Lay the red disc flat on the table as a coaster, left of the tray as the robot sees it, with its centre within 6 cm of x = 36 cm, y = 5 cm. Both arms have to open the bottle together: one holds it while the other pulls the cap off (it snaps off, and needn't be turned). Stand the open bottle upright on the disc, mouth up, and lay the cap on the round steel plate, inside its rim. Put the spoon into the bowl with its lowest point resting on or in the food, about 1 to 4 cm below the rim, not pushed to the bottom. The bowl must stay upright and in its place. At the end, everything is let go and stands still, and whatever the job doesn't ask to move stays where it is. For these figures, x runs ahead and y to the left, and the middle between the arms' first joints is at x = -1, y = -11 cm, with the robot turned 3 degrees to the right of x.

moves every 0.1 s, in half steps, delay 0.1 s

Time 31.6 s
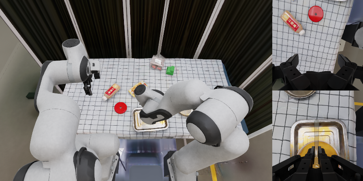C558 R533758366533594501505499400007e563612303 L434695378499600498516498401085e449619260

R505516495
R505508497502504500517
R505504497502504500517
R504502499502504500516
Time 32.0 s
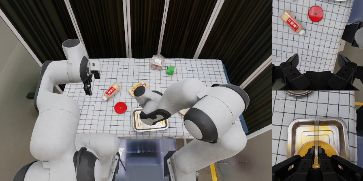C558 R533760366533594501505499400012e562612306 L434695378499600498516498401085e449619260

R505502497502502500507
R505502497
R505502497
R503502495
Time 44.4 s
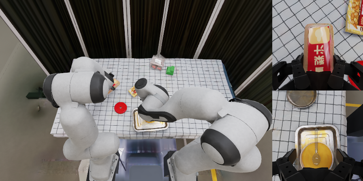C558 R533742365533595501503500400085e571610289 L451758421523593528579499438055e448617330

L515496468476462515490
L518494465474460515490
L518490465481466512490
L518486461477464512490
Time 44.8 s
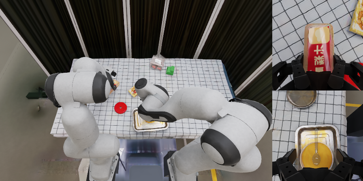C558 R533742365533595501503500400085e571610289 L452759420512597519587499450055e449617330

L516482454474460509490
L516480450469456510490
L518478455467454510490
L519478459465454509490
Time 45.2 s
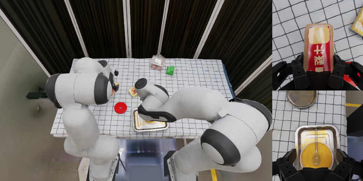C558 R533742365533595501503500400085e571610289 L454759415503600508594500467055e451617329

L518478463464454507490
L518480463464454505490
L518482465462454504490
L518486465463454502490
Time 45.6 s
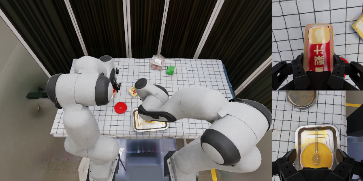C558 R533742365533595501503500400085e571610289 L456757410500600491599499489055e452616328

L519490467461454500490
L523494468462454498490
L527496469460454494490
L529496469461454492490
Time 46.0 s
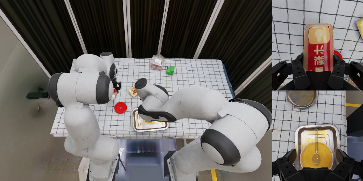C558 R533742365533595501503500400085e571610289 L457755406503597475599500510055e452617331

L529494469459452489490
L529492469460452488490
R476492507503502507500 L527490469460452486490
R452484516503506513500 L527490471461454484490
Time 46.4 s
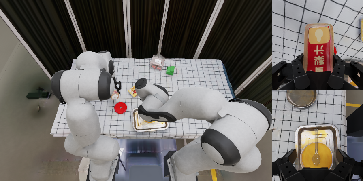C558 R533742366532595501503500400085e571610289 L459755401514591460595500532055e452620335

R428474522504510519500 L526488473465456482490
R409466524503514525500 L528488475467460481490
R406468521503514525500 L527488477473466482490
R402468520501514525500 L527486477473466480490
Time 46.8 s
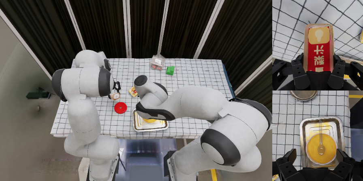C558 R525738369524597503499503400085e571610290 L461755398529583451586500551055e451622339

R400468520501514525500 L529484477473466480490
R404472519501514523500 L529482479475468481490
R402470520501514525500 L527482479476468479490
R398470520501514525500 L529482479476468477490
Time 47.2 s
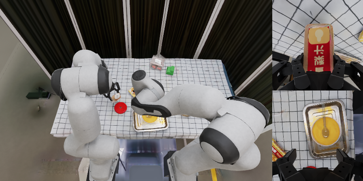C558 R513734373512599505492506400085e570610291 L463755395542575449578500563055e449623342

R402470518499514524500 L529482479476468477490
R400468520499514524500 L529482479476468477490
R397468522499516526500 L529482477477466475490
R402470518499514524500 L529482477479468475490
